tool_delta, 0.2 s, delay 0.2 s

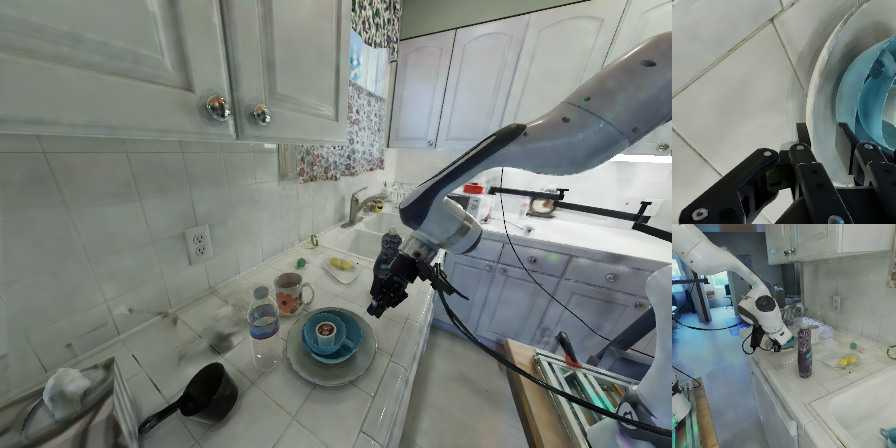R 117 406 453, -55 79 -28, -70 -62 -36, 26. Camera 471, 1 34 94, 100 -3 0

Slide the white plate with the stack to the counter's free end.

R502499500500500500501
